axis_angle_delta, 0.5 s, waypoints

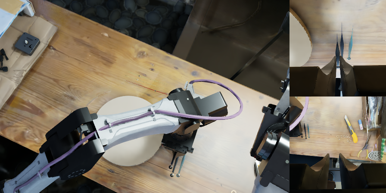R 280 -268 322, 48 1 -88, 1 -100 -1, 17. L 276 -106 39, 2 -4 -100, 1 -100 4, 5. Camera 20 -113 1111, 33 12 -94, 35 -94 0

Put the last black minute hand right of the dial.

right position: 0.0 0.0 0.0; gripper: 1.6
left position: -0.8 0.8 -2.3; rotation: 0.84 0.53 -0.11 3.5; gripper: 0.0
